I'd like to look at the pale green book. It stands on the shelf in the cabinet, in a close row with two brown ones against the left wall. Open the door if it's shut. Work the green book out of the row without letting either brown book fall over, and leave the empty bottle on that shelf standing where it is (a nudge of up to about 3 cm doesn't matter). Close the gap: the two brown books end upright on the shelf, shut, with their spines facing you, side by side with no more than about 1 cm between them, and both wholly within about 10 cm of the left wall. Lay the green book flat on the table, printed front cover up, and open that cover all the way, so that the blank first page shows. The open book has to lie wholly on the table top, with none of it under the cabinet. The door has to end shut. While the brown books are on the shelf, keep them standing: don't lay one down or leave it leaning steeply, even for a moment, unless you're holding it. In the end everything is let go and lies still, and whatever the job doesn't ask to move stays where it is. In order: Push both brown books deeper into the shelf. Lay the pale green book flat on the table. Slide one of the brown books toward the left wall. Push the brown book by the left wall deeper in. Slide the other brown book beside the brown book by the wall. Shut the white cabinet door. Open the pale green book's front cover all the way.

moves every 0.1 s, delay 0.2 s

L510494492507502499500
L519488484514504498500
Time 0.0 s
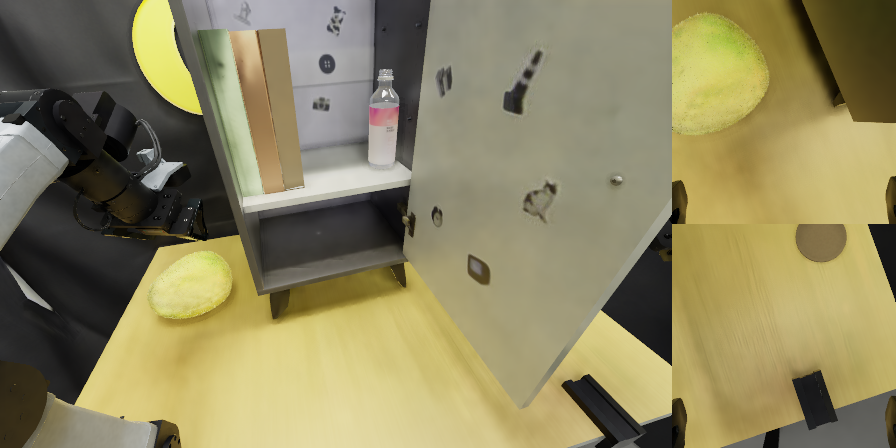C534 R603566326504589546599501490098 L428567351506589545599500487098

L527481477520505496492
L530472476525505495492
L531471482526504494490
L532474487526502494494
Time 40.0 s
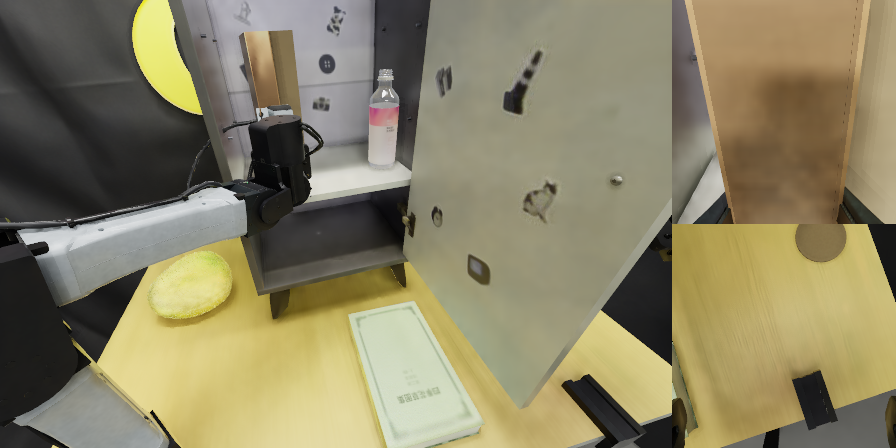C534 R603566326504589546599501490098 L469544392472501596596501528041

L491501470499501501490
L492500468
L491500467
L492500467499498502490
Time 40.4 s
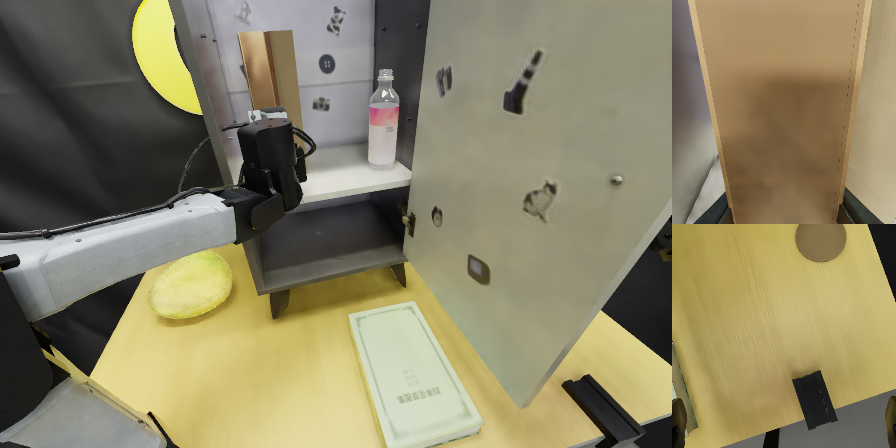C534 R603566326504589546599501490098 L467544388475501597597500525040

L492500467499497502490
L492499466499495502490
L491500467499493502490
L490500466499492501490
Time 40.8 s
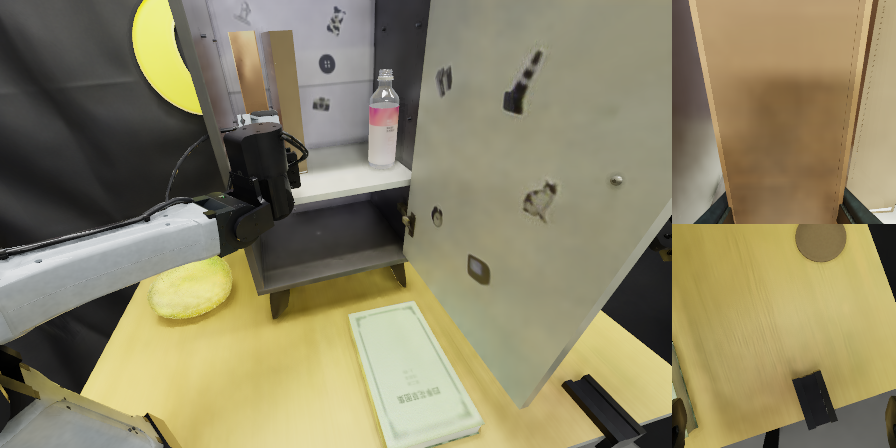C534 R603566326504589546599501490098 L465544382475501597597500525040

L489499466499492502490
L488499466499491502490
L488499466499491502490
L488500479499491502490
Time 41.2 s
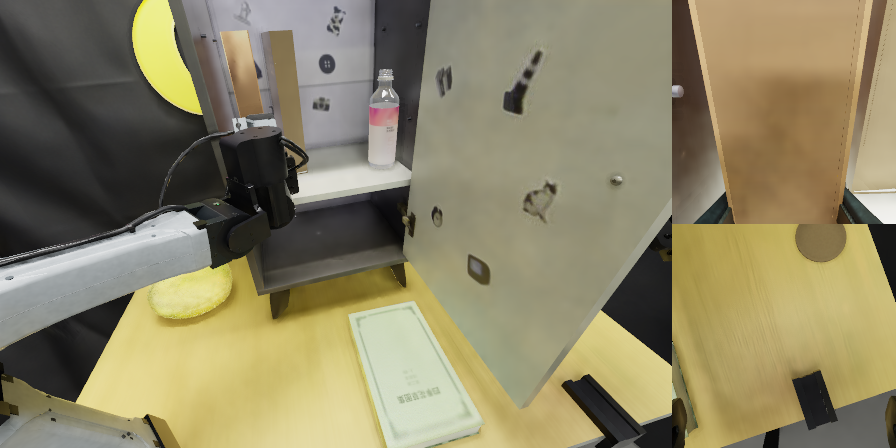C534 R603566326504589546599501490098 L464544376470501595595500530040

L489500492499492502490
L489500503499493502490
L489500509499494502490
L488500515499495502490
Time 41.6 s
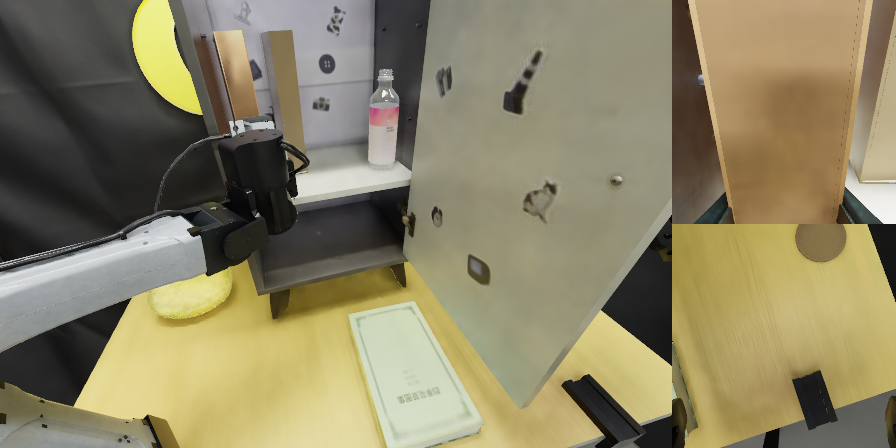C534 R603566326504589546599501490098 L463544374467501594594500533040

L488500518499497502490
L489501519
L489500519499499501490
L487501523
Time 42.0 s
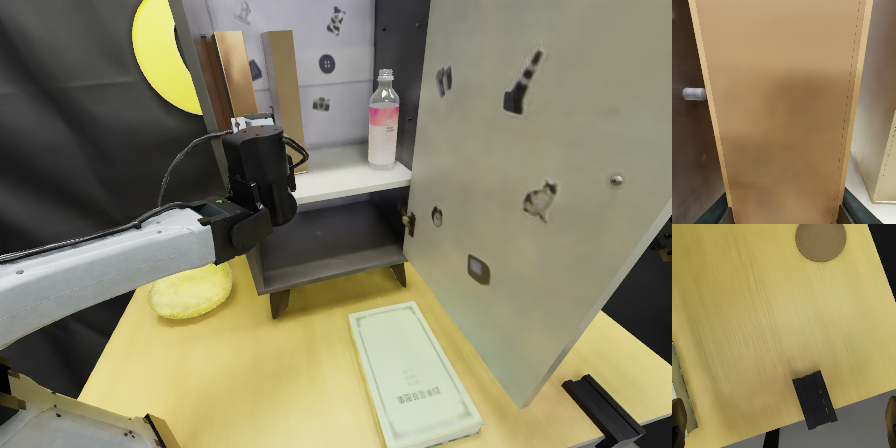C534 R603566326504589546599501490098 L461544379464501593593501536040

L485501529499500501490
L486501528
L486501528
L500500500500500500490
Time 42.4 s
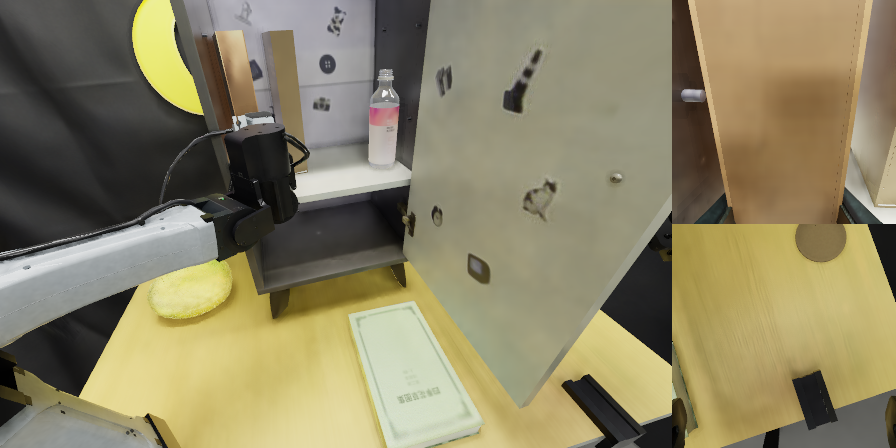C534 R603566326504589546599501490098 L462544380463501593593501537040

L500500500
L503500488
L501500488
L499501490
